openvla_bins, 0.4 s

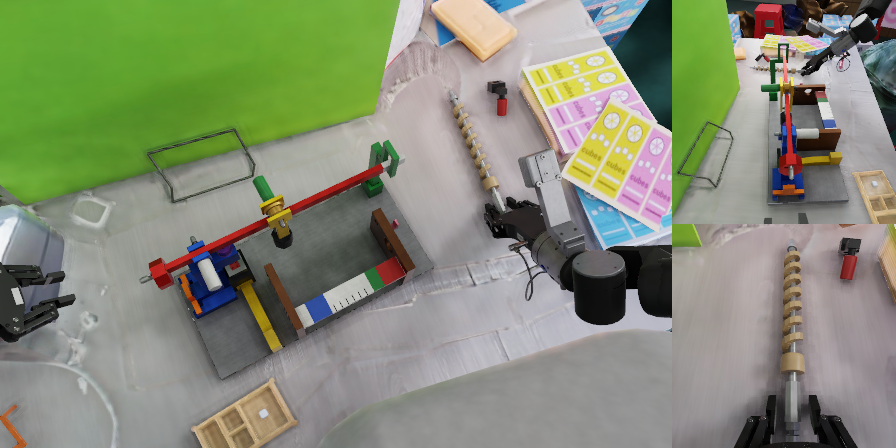R 266 -26 978, -23 -39 89, 95 -28 12, 29. L -326 77 711, 70 -15 70, 47 83 -30, 25. Camera 928, 0 -34 -94

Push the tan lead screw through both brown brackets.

127 127 130 128 129 128 0 128 128 128 128 128 128 95
